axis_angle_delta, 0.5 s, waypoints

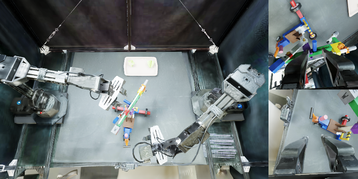R -225 -67 169, 13 56 -82, 93 23 30, 28. L -29 31 220, 10 -38 -92, 80 -52 30, 30. Camera -319 -5 974, 41 -2 -91, -2 -100 2

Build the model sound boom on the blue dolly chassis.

right position: -3.1 2.2 -0.9; rotation: 0.22 -0.95 -0.21 6.4; gripper: 2.9
left position: 0.0 0.0 0.0; rotation: -0.59 -0.54 -0.59 0.1; gripper: 3.0
